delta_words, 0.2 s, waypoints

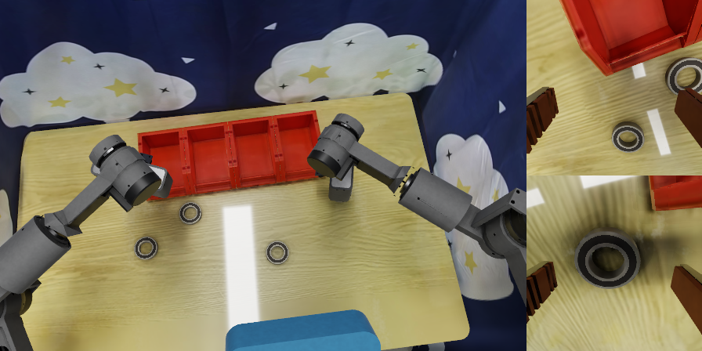R 182 997 338, 11 99 -2, 13 0 99, 68. L -260 917 302, -7 99 13, 97 10 -24, 68. Camera 1051, 0 94 34, 100 0 0

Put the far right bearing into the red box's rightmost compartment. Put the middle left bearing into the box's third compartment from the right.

R right 0 L right 56 down 63 near 22 tipaway 1 cw 7 tipright 4
